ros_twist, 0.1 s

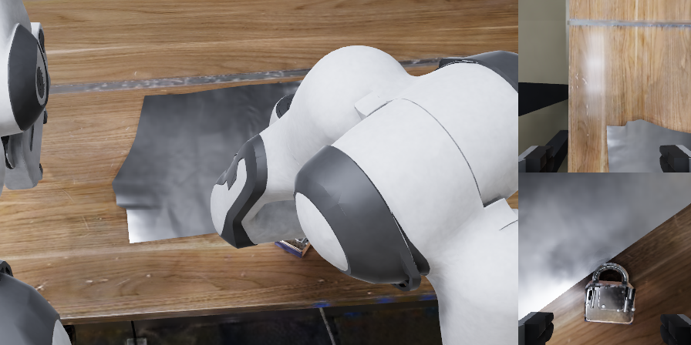R 406 -93 64, 1 0 -100, -54 -84 0, 77. L 420 251 295, 1 -1 -100, 100 0 1, 77. Camera -182 14 1080, 56 -5 -83, -9 -100 0

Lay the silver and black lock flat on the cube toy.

right_twist: {linear: {x: 0.000, y: 0.000, z: 0.000}, angular: {x: 0.00, y: 0.00, z: 0.00}}
right_gripper: {position: 0.078}
left_twist: {linear: {x: 0.000, y: 0.000, z: 0.000}, angular: {x: 0.00, y: 0.00, z: 0.00}}
left_gripper: {position: 0.077}
